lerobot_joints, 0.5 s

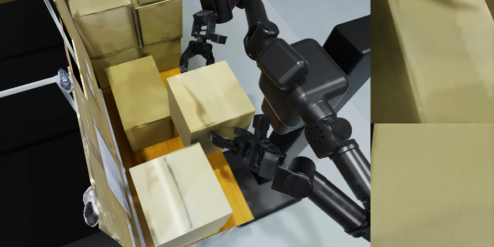R joints 68 -68 -100 -155 -47 32 58, 302 -206 460, 39 55 -73, 89 -2 46, 103. L joints -28 87 -10 -152 65 26 -31, 301 44 466, 21 -84 -50, -92 0 -38, 103. Camera 596 441 1356, -18 -46 -87, -93 36 0
{"right_j1.pos": 67.8, "right_j2.pos": -68.4, "right_j3.pos": -99.6, "right_j4.pos": -154.8, "right_j5.pos": -47.0, "right_j6.pos": 31.8, "right_j7.pos": 58.3, "right_grip.pos": 100, "left_j1.pos": -28.0, "left_j2.pos": 87.3, "left_j3.pos": -9.5, "left_j4.pos": -152.1, "left_j5.pos": 64.7, "left_j6.pos": 26.4, "left_j7.pos": -30.6, "left_grip.pos": 100}

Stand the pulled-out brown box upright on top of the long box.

{"right_j1.pos": 68.6, "right_j2.pos": -66.4, "right_j3.pos": -99.1, "right_j4.pos": -151.3, "right_j5.pos": -42.5, "right_j6.pos": 28.0, "right_j7.pos": 62.6, "right_grip.pos": 100, "left_j1.pos": -48.2, "left_j2.pos": 62.3, "left_j3.pos": -20.8, "left_j4.pos": -153.0, "left_j5.pos": 60.8, "left_j6.pos": 53.9, "left_j7.pos": -32.6, "left_grip.pos": 100}
